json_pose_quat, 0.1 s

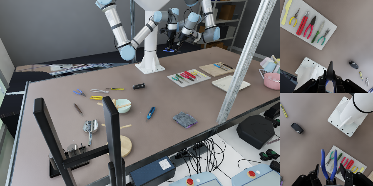R 326 2 316, 0 0 -100, -58 82 0, 65. L 369 38 309, -28 -19 -94, 56 -83 0, 21. Camera 1445 -870 789, -74 38 -56, 45 89 0
{"right": {"position": [0.326, 0.002, 0.316], "rotation": [0.001, -0.302, 0.953, -0.001], "gripper": 0.065}, "left": {"position": [0.369, 0.038, 0.309], "rotation": [0.050, 0.942, 0.289, -0.163], "gripper": 0.021}}

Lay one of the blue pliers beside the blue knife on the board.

{"right": {"position": [0.325, 0.003, 0.341], "rotation": [0.002, -0.302, 0.953, -0.001], "gripper": 0.063}, "left": {"position": [0.369, 0.038, 0.310], "gripper": 0.000}}
